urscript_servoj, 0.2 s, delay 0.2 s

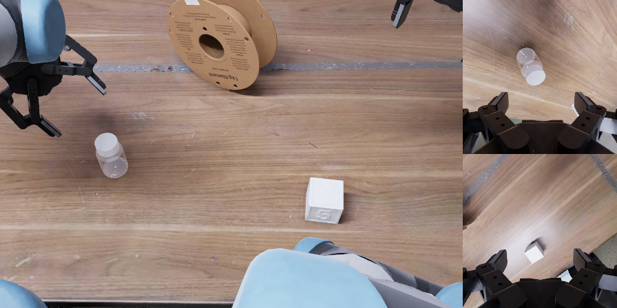R joints -203 -117 115 -89 -89 17, 331 -240 310, 2 2 -100, -64 -77 -2, 85. L joints -183 -96 130 -114 -122 -36, 346 236 146, -17 -53 -83, 62 -71 33, 85. Camera -122 -1 722, 56 1 -83, 1 -100 0
servoj([-3.5433, -2.0443, 2.0092, -1.5457, -1.5505, 0.2925]) # right
rq_move(0) # right
servoj([-3.1885, -1.6756, 2.2647, -1.9953, -2.1376, -0.6354]) # left
rq_move(0) # left

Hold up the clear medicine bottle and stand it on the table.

servoj([-2.9931, -1.4906, 2.3895, -2.2158, -2.4305, -1.1211]) # left
